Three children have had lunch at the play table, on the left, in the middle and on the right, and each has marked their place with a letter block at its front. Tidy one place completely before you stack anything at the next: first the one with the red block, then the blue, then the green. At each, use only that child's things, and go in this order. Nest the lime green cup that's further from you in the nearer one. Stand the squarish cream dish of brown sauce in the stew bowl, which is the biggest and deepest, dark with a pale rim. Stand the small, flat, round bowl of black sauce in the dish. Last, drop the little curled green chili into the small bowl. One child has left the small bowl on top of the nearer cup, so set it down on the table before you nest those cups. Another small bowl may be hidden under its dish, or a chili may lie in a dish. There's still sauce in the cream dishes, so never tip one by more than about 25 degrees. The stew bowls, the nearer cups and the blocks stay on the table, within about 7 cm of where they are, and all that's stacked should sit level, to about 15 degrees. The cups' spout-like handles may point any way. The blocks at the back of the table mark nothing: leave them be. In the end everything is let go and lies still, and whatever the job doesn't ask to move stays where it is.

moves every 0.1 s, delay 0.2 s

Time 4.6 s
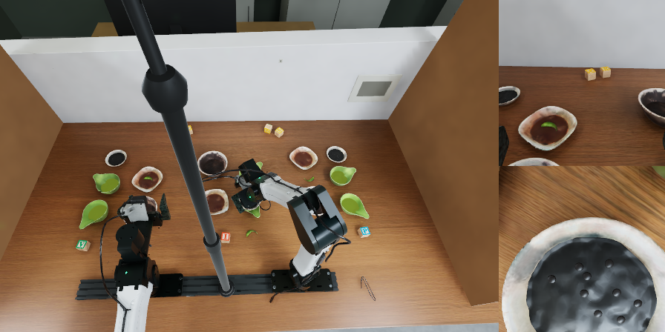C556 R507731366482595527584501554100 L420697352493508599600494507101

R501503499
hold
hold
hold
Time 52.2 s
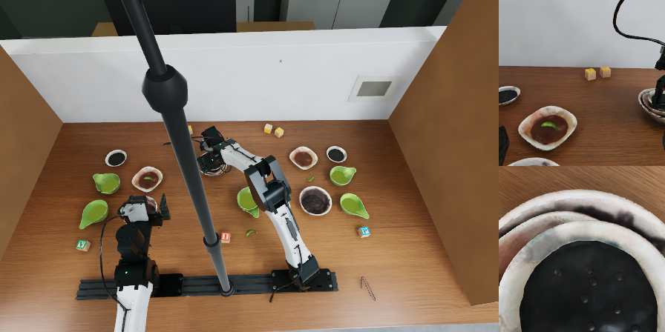C556 R470732411473588540584501554095 L420697352493508599600494507101

R496475506504500503500
R493451511509501506500
R494445509508501505506
R496440507506501505506
R502443495506505505500
R507449482506508505500
R508461482505508504500
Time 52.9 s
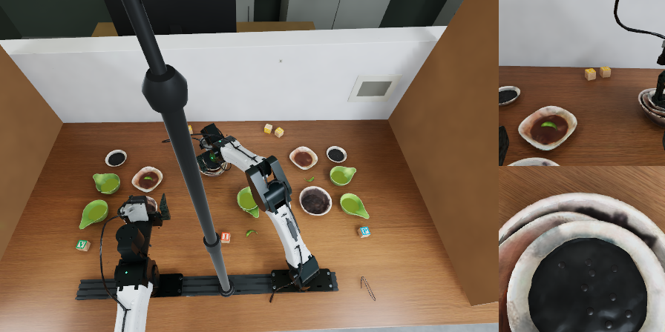C556 R470727411474588539584501553100 L420697352493508599600494507101

R509472477504511503460
R513482472503513502460
R520486465502515501460
R514480478504513502467
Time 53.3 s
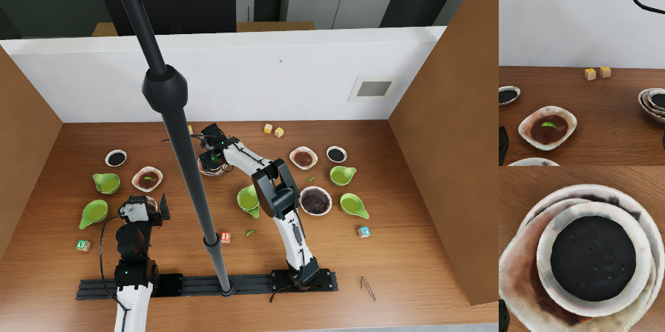C556 R473721403474587541587503548070 L420697352493508599600494507101

R514478479505514502479
R517480476505515502494
R521483467504517501500
R514482478505514502500
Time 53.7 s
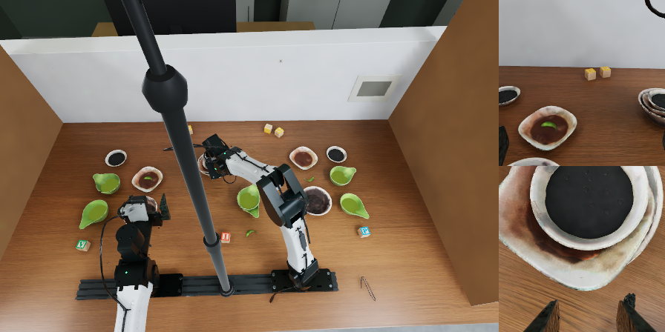C556 R478722392480589542592502539029 L420697352493508599600494507101

R515482479506515503500
R519484475505516502500
R522486468504517502500
R515484479505514502500
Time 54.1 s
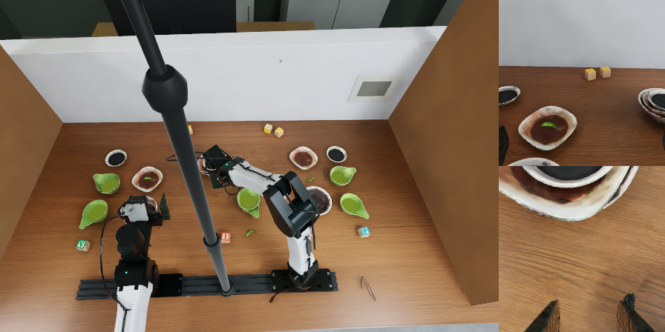C556 R483721381486589543596501528028 L420697352493508599600494507101

R517486478504515502500
R521489473504516501500
R524491465503517501500
R517488477504514502500
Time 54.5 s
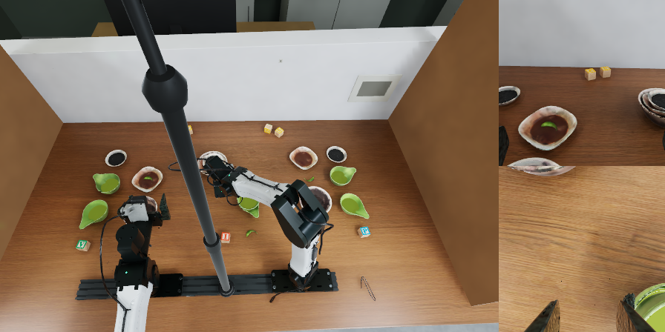C556 R488721371491589544599501517028 L420697352493508599600494507101

R518488479505515502500
R521490474505516501500
R524492466504517501500
R517489479505514502500
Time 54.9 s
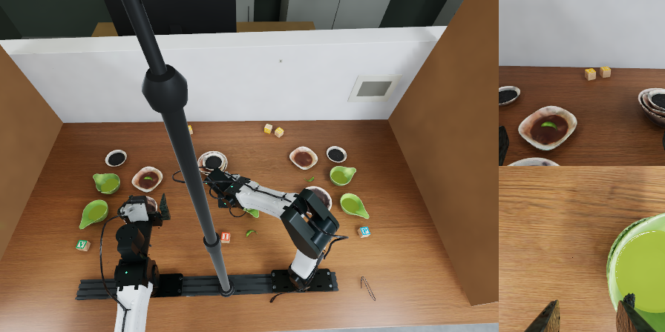C556 R493721360497590543600500506028 L420697352493508599600494507101

R517490480505515503500
R520492475505516502500
R523494467504517501500
R516492479506515503500
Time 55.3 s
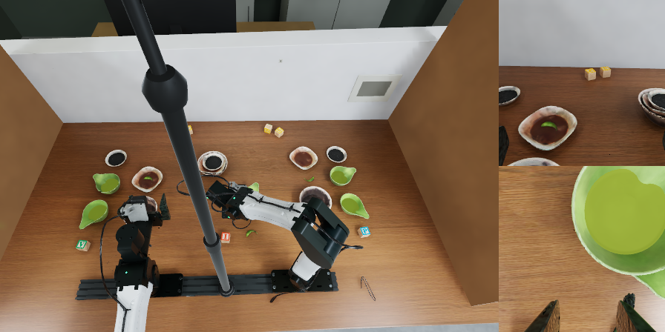C556 R498721349503591542600499495028 L420697352493508599600494507101

R513501487506515503500
R513508490506515502500
R513512489505514501500
R511511492505512501500
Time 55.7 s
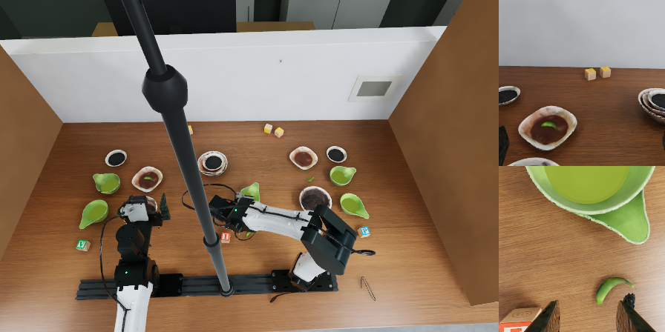C556 R502722340508591541599499483028 L420697352493508599600494507101

R509509495505510501500
R507507497505509501500
R505503500505507501500
R503503502505505500500
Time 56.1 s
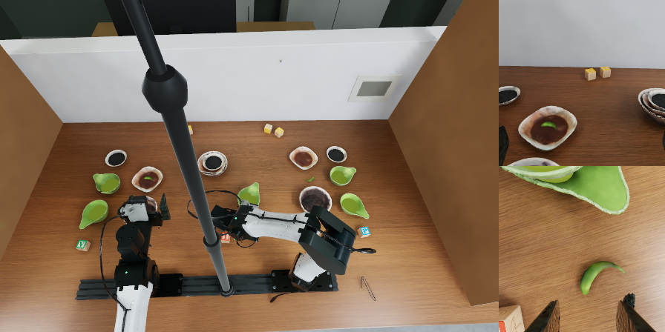C556 R505727335512591540597499474028 L420697352493508599600494507101

R502504504505503500500
R502506504505502500500
R503507504505501499500
R504507503504501499500
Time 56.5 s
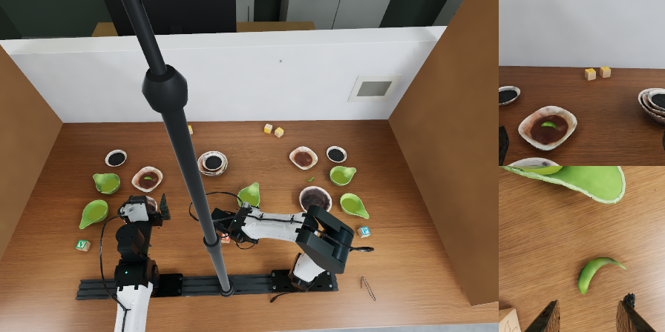C556 R505729335512591540596500471028 L420697352493508599600494507101

R504504503504501498500
R503500503504501499500
R502498504505501499500
R502498504505501499500
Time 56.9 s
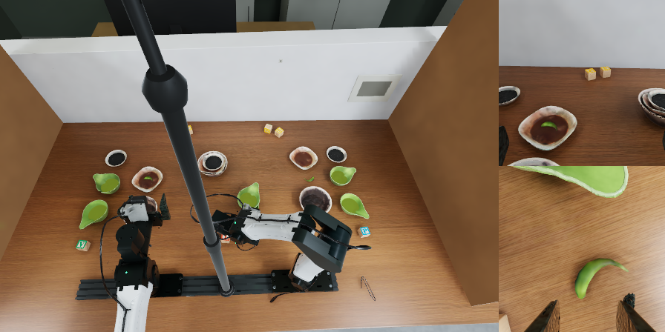C556 R506732334513591539596500470028 L420697352493508599600494507101

R502498504505501500500
R502498504505501500500
R502497504504501499500
R501497503503501500500
R500497502
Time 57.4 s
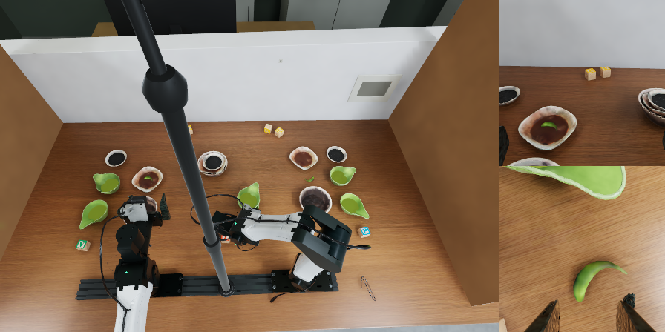C556 R506732335513590541595500470028 L420697352493508599600494507101

R499498501
hold
hold
hold
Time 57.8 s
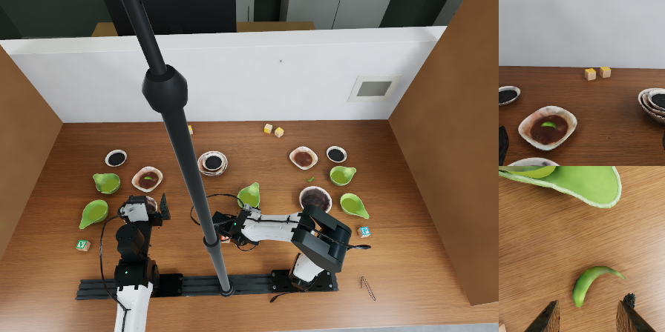C556 R506732335514589543595500470028 L420697352493508599600494507101

R499509501
R498516501
R502521500
R506518498498500496500
R506516498498500496500
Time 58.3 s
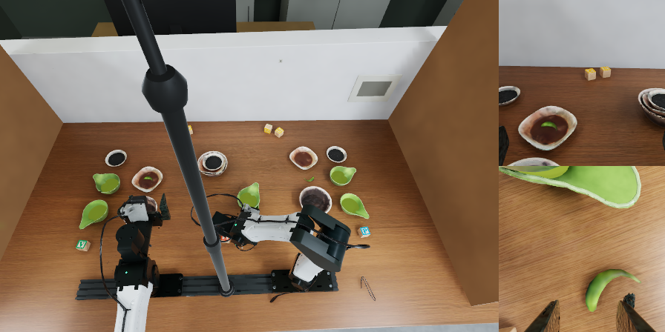C556 R505734336511589545595504470028 L420697352493508599600494507101

R504515499
R504515499
R505515498499500497500
R504514499
